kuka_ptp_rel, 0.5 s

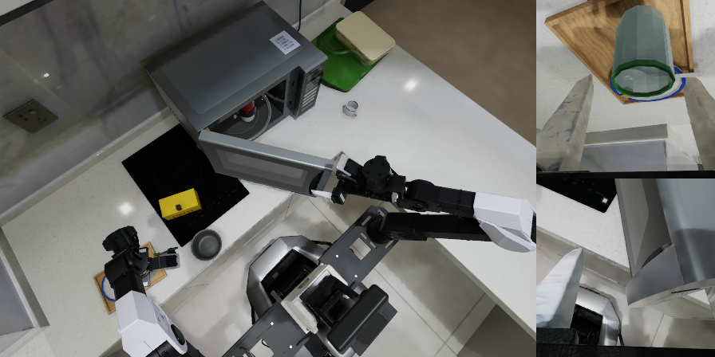R joints 24 67 -37 3 -2 2, 252 -214 240, 79 32 -53, 38 -93 -1, 90. L joints -4 135 -105 53 15 116, 425 355 86, 17 29 -94, -87 49 -1, 68. Camera 164 69 926, 26 -23 -94, -66 -75 0

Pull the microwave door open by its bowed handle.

R: PTP_REL {A1 17.98, A2 2.80, A3 -5.44, A4 7.36, A5 -15.89, A6 12.32}
R: GRIP(90.5)
L: GRIP(68.2)
